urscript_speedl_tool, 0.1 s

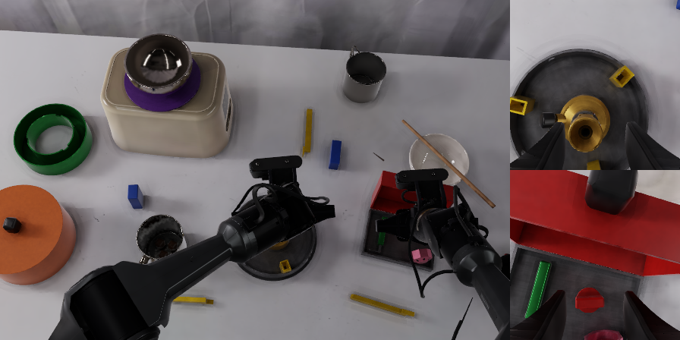R 293 909 334, 10 92 38, 99 -10 -1, 41. L 46 868 333, 2 94 34, 100 -4 6, 42. Camera 981, 0 90 44, 100 0 0

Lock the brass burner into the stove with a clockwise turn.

speedl(in_tool([0.000, 0.000, 0.000, 0.00, 0.00, 0.00]), a=5) # right
rq_move(147) # right
speedl(in_tool([-0.008, 0.001, 0.015, -0.04, -0.39, -0.09]), a=5) # left
rq_move(147) # left
